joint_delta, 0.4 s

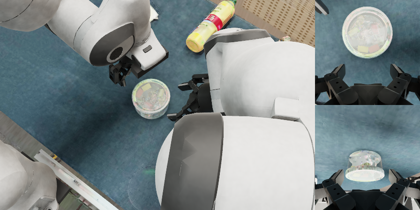R joints 26 19 -1 -136 74 134 -8, 397 64 75, -19 68 -71, -96 -26 1, 85. L joints -5 -1 -2 -156 0 155 53, 398 198 92, 0 0 -100, -96 27 0, 85. Camera 55 -116 902, 34 24 -91, 58 -82 0

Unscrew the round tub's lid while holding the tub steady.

R499516503510516504487500 L498516499507506508498500
